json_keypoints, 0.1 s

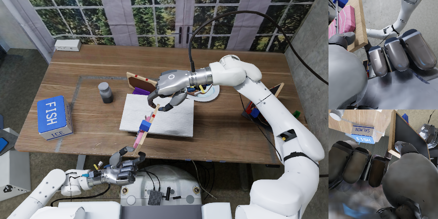R 383 12 330, -23 40 -89, -45 -85 -27, 8, tips -50 -151 232, -50 -168 231, -25 -143 134, -4 -144 128, 9 -151 122. L 252 85 250, 20 -44 87, -40 -85 -34, 16, tips -78 146 220, -77 169 220, -40 140 131, -21 144 128, -4 149 121. Camera -2 -2 986, 50 -2 -86, -1 -100 1
{"right": {"points": [410.7, -36.3, 436.5, 389.2, 23.4, 333.7, 376.8, -0.3, 326.3], "thumb": [-49.5, -151.4, 232.0], "index": [-49.6, -167.6, 231.0], "middle": [-25.5, -143.4, 134.4], "ring": [-3.6, -143.9, 127.7], "little": [9.5, -151.0, 121.8]}, "left": {"points": [227.4, 138.1, 145.7, 244.7, 69.8, 244.4, 258.9, 100.1, 256.5], "thumb": [-78.1, 145.9, 219.8], "index": [-76.5, 168.8, 220.3], "middle": [-40.2, 140.1, 131.2], "ring": [-20.7, 144.4, 128.0], "little": [-4.4, 148.8, 121.1]}}

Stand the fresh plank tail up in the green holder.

{"right": {"points": [410.6, -36.6, 436.2, 387.4, 19.9, 332.4, 378.4, 2.9, 327.1], "thumb": [-49.5, -151.2, 232.1], "index": [-49.5, -167.5, 231.0]}, "left": {"points": [226.5, 141.9, 138.7, 239.2, 63.8, 233.5, 262.4, 113.3, 253.4], "thumb": [-84.1, 136.2, 223.3], "index": [-81.3, 177.9, 223.2], "ring": [-20.7, 144.4, 128.1], "little": [-4.4, 148.8, 121.0]}}
